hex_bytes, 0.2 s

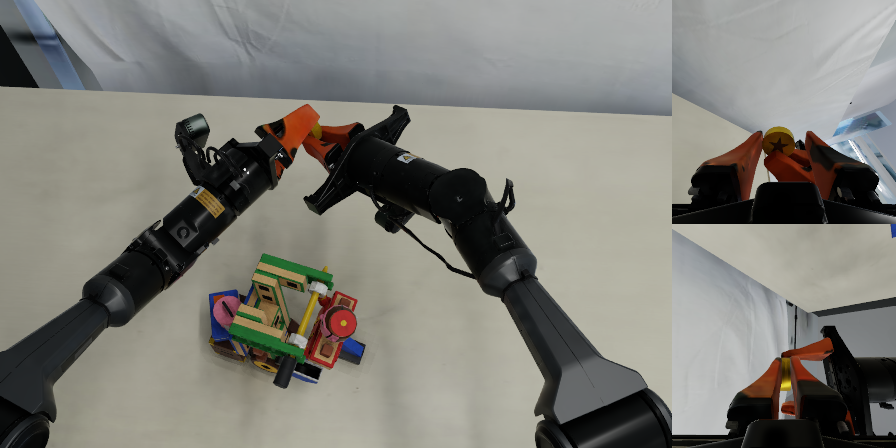R -20 678 463, -68 39 62, -66 5 -75, 13. L -44 658 473, 67 -5 74, 25 -92 -30, 56. Camera 989, 0 89 46, 100 0 0

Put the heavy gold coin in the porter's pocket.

8037FD80B8027FC7FAFFF8138017968008008006E4
